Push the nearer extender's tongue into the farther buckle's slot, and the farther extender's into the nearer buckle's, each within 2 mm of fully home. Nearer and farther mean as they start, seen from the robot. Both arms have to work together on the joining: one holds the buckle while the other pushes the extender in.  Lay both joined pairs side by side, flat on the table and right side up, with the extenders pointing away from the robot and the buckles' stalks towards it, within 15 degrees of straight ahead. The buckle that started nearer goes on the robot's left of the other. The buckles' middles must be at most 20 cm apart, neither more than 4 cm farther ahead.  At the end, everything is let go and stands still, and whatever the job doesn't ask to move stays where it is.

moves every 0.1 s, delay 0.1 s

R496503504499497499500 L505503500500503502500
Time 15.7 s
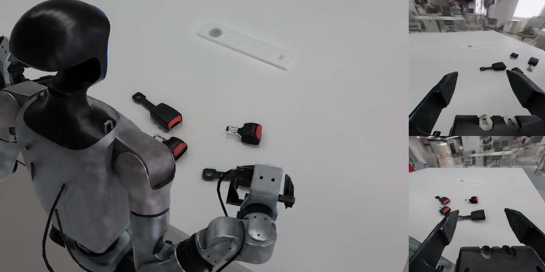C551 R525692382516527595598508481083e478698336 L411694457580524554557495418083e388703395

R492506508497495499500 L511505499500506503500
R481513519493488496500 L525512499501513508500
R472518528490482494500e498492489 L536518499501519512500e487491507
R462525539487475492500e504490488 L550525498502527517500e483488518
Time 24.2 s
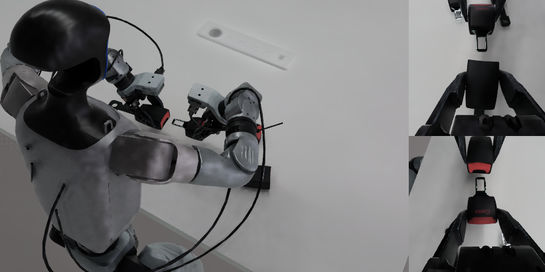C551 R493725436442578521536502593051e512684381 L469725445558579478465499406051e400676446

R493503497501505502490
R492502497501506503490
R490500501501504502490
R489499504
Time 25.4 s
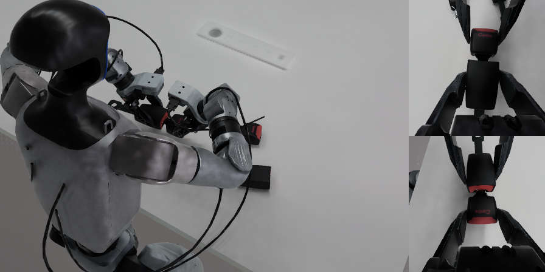C551 R481726440442577526543502590051e510687382 L469725446557579478466499406051e400676446

R495499501 L503499498
R495499501 L503499498
R495499501 L502499499
R495498501 L502499499
R495498501 L502499499
R497499500
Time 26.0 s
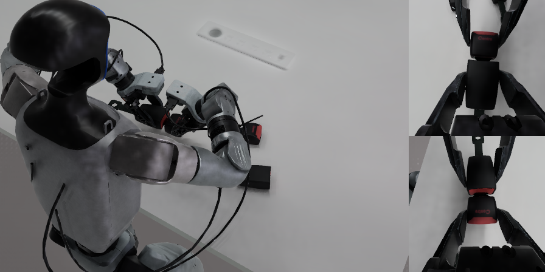C551 R480726440442577526543502590051e509687383 L469725445557579478466499406051e400676446

hold
hold
R499500500500500501533
R499500500500500501533
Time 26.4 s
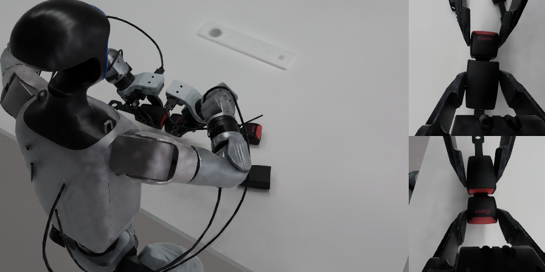C551 R480726440442577526542501591053e509687383 L469725445558579478466499406051e400676446

R500500500500500501527
R505502499499502499508 L497501503
R504502499 L497501503
R503502499 L498501502
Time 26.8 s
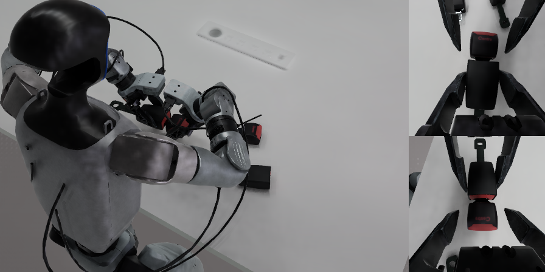C551 R479726441441577526541501591082e509687383 L470725445558578477465499406051e401676447

R502501500 L498501501
R507498497
R512496495
R525491487 L502501500500497500490
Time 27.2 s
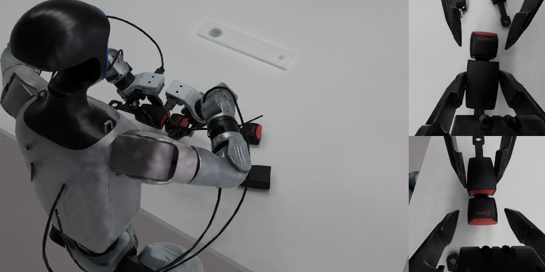C551 R481726440442577526543501590082e510687382 L469725445558579478466499406051e400676446

R534487482500499500500 L504501501500494500490
R544491474498498495500 L510502503500485500490
R546496470496497491500 L514503504499478500490
R549501466495497488500 L518505506498470500490
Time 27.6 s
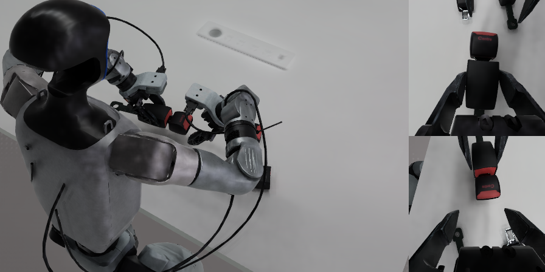C551 R494723433445580524542501591082e515683375 L472725447560579486476500403051e402678446

R551503466495498487500 L519505509498466500490
R550505466495497487500 L519505511499463500490
R551505466495497487500 L518505514499461501490
R550505466495498487500 L518505513499461501490
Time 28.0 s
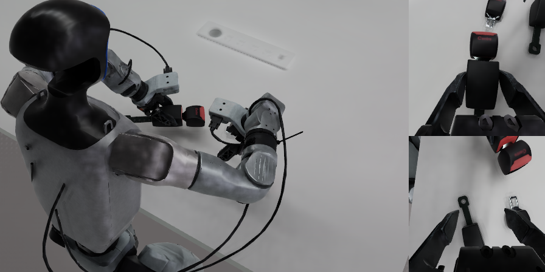C551 R511724421456588518540501592082e519677368 L480727449562578510516499401051e410687444

R549504467495498487500e506482488 L519505512499462501490
R537503475496499490500e505484493 L518506512499462501490
R525504482496499494500 L517507513499461501490
R511504491 L516508509499464500490
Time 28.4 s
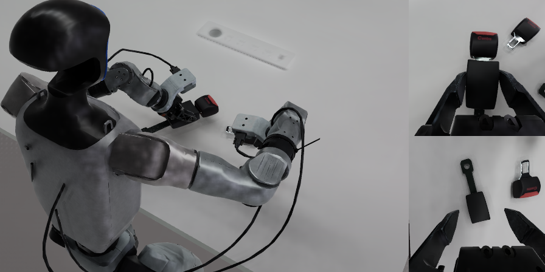C551 R526725411469594512537501593082e520672364 L488728453551578536559499419051e422696437

R507501495 L512509509500467501490
R504501497 L508508508502475502490
R503500497 L506508505502483502490
R503500498e502492500 L506510503503492501490
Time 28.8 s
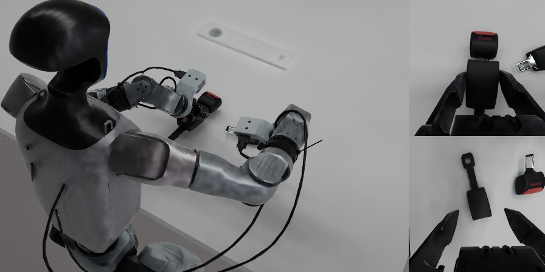C551 R528725410470595511537501593082e521672364 L492731456534580550585497447051e432699430

R503500498e502491500 L507515501503498500490
R502501497 L507514499504502500490
R500502497 L506511496503503500490
L505506494502503500490
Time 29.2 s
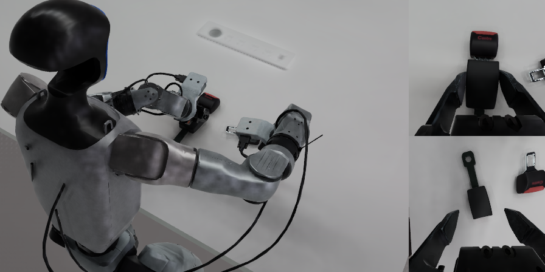C551 R528726409470595510537502593082e521670364 L493736458530579553588498453051e434699428

L504503493502503501490
L503503492501504502532
L503503492501504502532
L503503492501504502527
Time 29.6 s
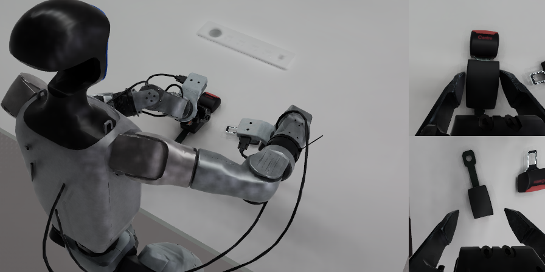C551 R528726409470595510537502593082e521670364 L493737459530579554589498454065e434699428

L503502492501504501508
L502501494501503501500
L502500496
L500501498
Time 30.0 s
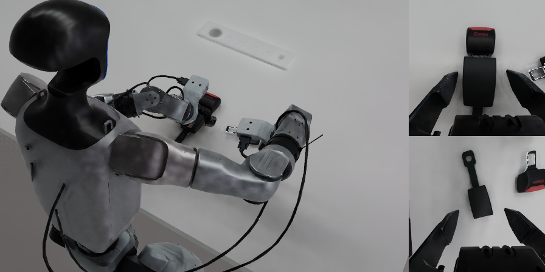C551 R528726409470595510537502593082e521670364 L494737457530579554588499452082e434699428

hold
hold
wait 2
R500505501
R501509501
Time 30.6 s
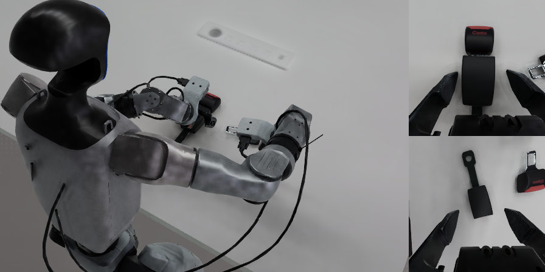C551 R528726409470595510537502593082e521670364 L494737457531579554587499451082e434699428

R502519500
R502527499
R503528497
R502526496
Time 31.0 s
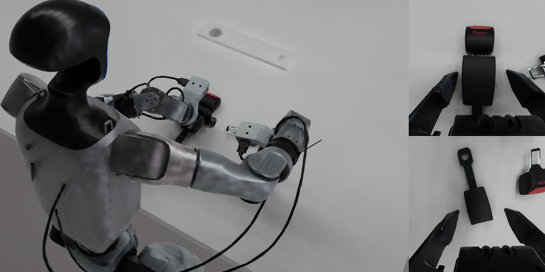C551 R528731410469594512537501593082e520673366 L494737457531579554587500451082e434699428

R502520496
R502515496
R501510496499500499460
R500506496499499499460
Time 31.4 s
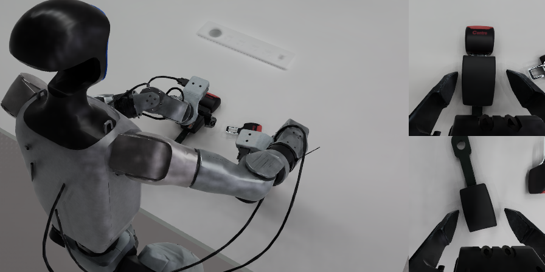C551 R528737410469594512538500593075e519676368 L494737457531579554587500451082e434699428

R500504496499499499460
R500503497499499499460
R500503497499500500460
R500503497498500500460
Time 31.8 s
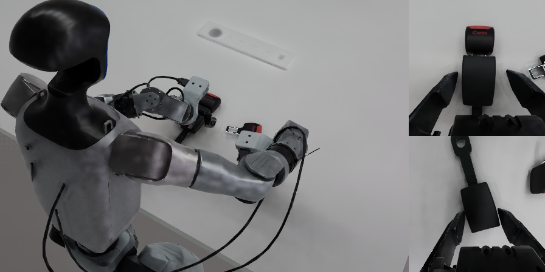C551 R528737410470594512538500593057e519676368 L494737457531579554587500451082e434699428

R500496497 L500494500
R499490497 L500487500
R492483502 L496478501500502500500
R485479509 L492471502499503499500
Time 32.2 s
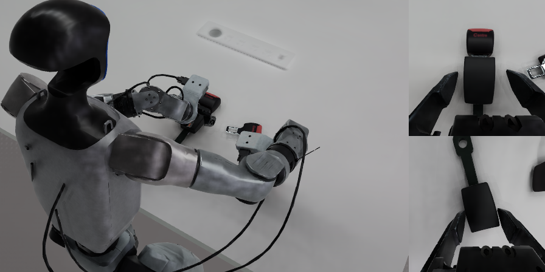C551 R529736409471595510537502593056e519675368 L493735457530578555587501451082e433699428

R468484520502501501490 L479474504499511498500
R455490528502502501490 L469480504499518497500
R443494535502503501490 L452487506500525498500
R436496537501503501490 L446489504499530497500
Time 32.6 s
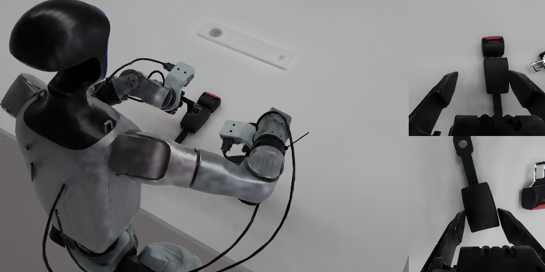C551 R518732414471595510538502592056e520674368 L483728461536578552580502440082e422698433

R435497538 L441489505499533497500
R437497536500503499490 L444487503498534495500
R437498535500503499490 L440487509499532496500
R438498535500504499490 L439485516502530495500
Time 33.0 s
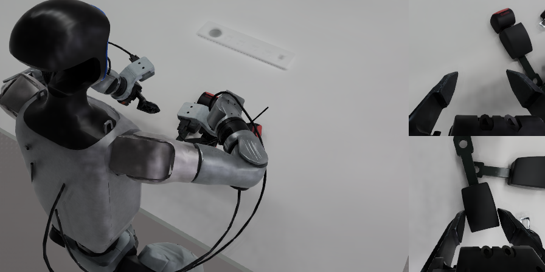C551 R493732428469594511540503592056e515680379 L459728462553579532552499415082e395688437

R442498534501504498490 L448484514502529494500
R444498534501504498490 L454484516504526494500
R453501529500504498490 L468484519505518495500
R462503525500503498490 L477486518505512496500
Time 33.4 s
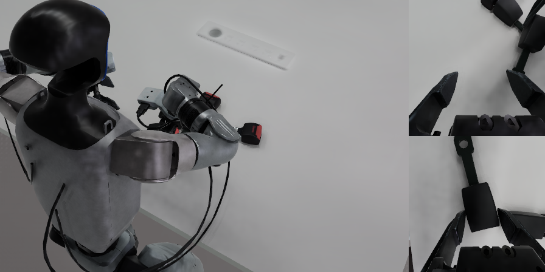C551 R473732438469594511542503591056e504683394 L441726464562577512525495403082e379673432

R480510517500503498490 L489489513504505497500
R487515512 L492493511503501499500
R495515507 L496494510503499500500
R495511504 L496494510503498500500
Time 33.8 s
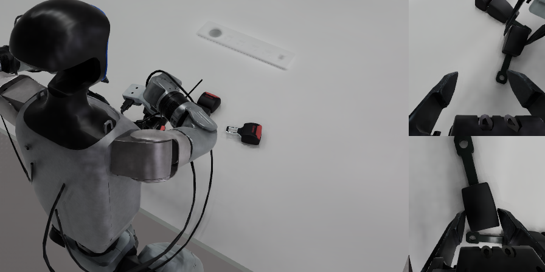C551 R464736444472595511546503589055e494685401 L436724466566575506513497401082e378670431

R496506502502498500460 L497495509502498500500
R498505501502499499460e495506498 L497494509502498500500
R498504501502500499530 L497496508
R500500500500500500530 L500500500500500500500
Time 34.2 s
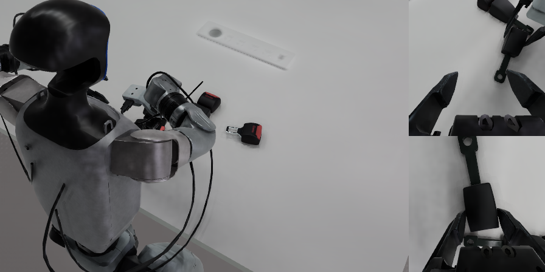C551 R463737445470595512545503589054e493685401 L436724467566575507513498401082e378670431

R500500500500500500525 L500500500
R498497501500499501506
R496497501
R494497501
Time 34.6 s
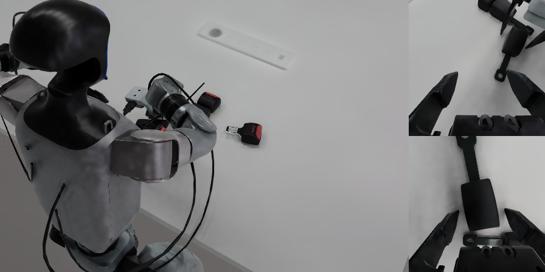C551 R465738445472595512547503588082e494685401 L435723468566575507513498401082e378670431

R494496501
R494491501
R495485501
R499477501
R505472500
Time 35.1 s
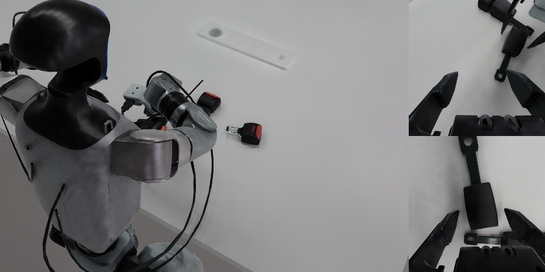C551 R464736445472595512546502589082e494685401 L435723468566575507513498401082e378670431

R508476499502504501500 L505501496500501500500
R509482498503508502500 L510501492500504500500
R519488497506517504500 L525501480500509499500
R531490496509523505500 L536502472500514499500
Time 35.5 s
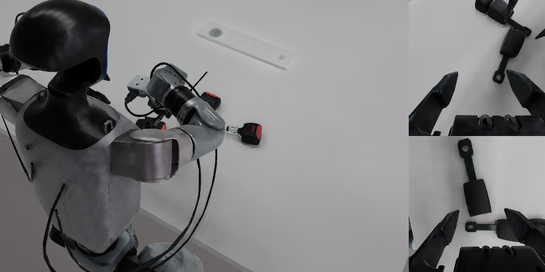C551 R468729444472595516552501585082e499683399 L438723466567574505510498401082e379671432

R543491495512529505500 L547504461500519499500
R548490497514532505500 L551506456500521500500
R553490499515534504500 L548507456500520500500
R556489499515535504500 L542507460500518501500
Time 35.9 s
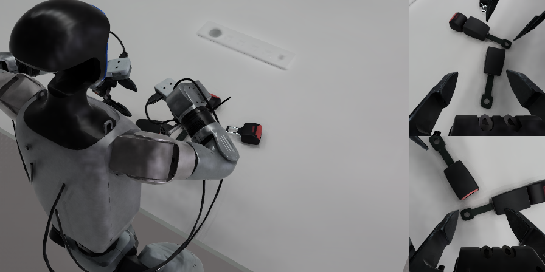C551 R483728440475590535578498562082e504690387 L456723454569572491488499401082e385678436

R558489499515535503500 L528507471500513502500
R561489498515535503500 L518506480501509502500
R562489497515536502500 L507504489500505501500
R560490496515535503500 L504501493
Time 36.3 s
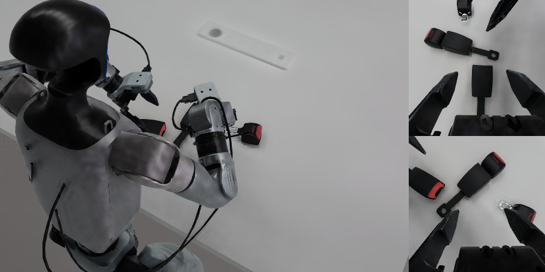C551 R502727439489583555597497523082e503696376 L466725445566572481474498404082e393683440

R555491496513532502500 L501500497
R550493494511528502500 L502499498
R536497494507520501500 L502499498
R526498495504513500500 L502499498
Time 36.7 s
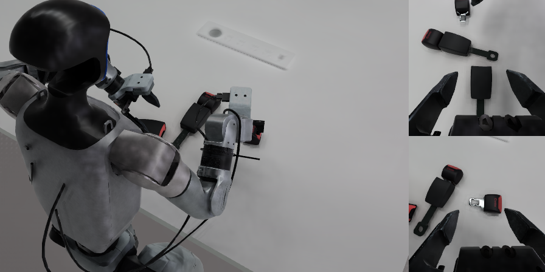C551 R519725437509574567599501486082e498700372 L466725444566572480473498404082e393683440

R513499497502506499500 L502499498
R505500499 L501499498
hold
hold
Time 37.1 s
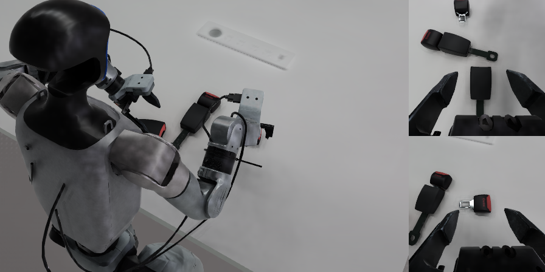C551 R524724437514572568597502478082e497701372 L467725444566572480472499404082e393683440

hold
hold
hold
hold
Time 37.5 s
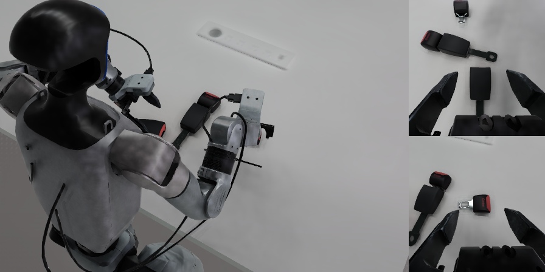C551 R524724437515571568597502477082e497701372 L467725444566572479472499404082e393683440

hold
hold
hold
hold
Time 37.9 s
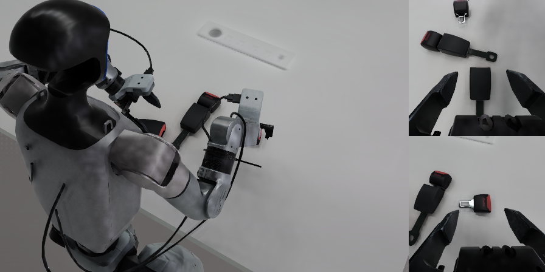C551 R524724437515572568598501478082e497701372 L467725444566572479472499404082e393683440

hold
R501506500 L500505500
R501512499 L500509500
R502523499 L499519501
R503530499 L499527501
R503529502 L500528501
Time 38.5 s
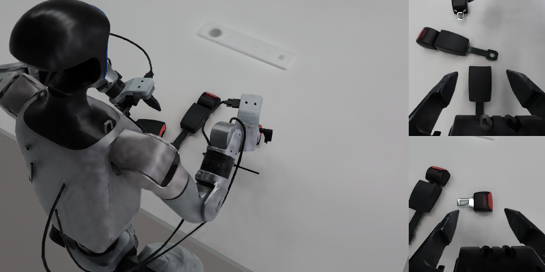C551 R524730436514572568598501478082e495702371 L467729443566572479472498404082e394685439

R503524503 L500525502
R502514513 L499518501
R502508520 L499514500
R506503528 L500508499500500501460
